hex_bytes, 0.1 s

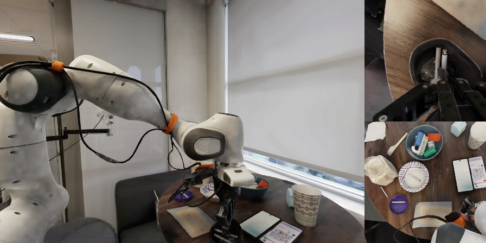R 126 361 506, -1 100 0, 51 1 86, 6. Camera 411, 0 7 100, 100 2 0

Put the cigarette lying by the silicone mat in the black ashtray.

800800800800800800FF9
